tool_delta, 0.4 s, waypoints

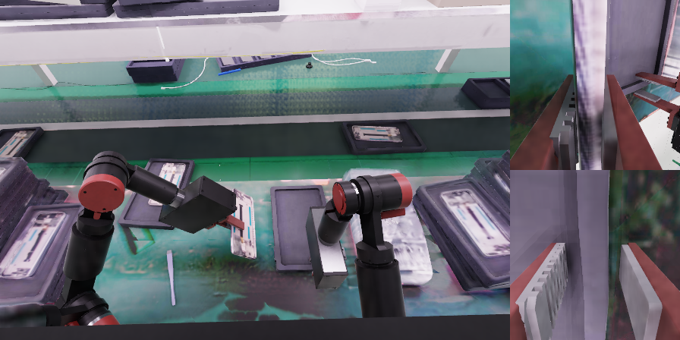R 125 600 202, 1 100 0, 2 0 -100, 26. L -59 516 268, 65 76 2, 76 -65 1, 8. Base. Head 0 50. Camera 627, -3 76 65, 100 3 0

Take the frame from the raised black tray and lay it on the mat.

R499501489499500500502 L499488513500500500494 B500500500
